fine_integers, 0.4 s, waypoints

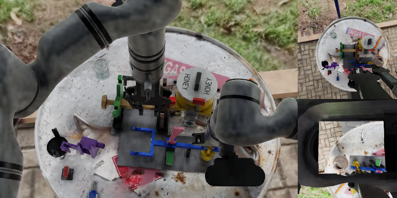R 352 -96 80, 25 -2 -97, 0 100 -2, 7. L 377 45 187, 1 -1 -100, -4 -100 1, 24. Camera 12 29 846, 51 2 -86, 4 -100 0
35166,-9557,7956,15,28890,-343,698,37694,4509,18735,31329,-701,166,2411

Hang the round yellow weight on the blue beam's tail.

35204,-9734,7687,124,28873,40,0,37675,4480,18762,31329,-701,164,2470
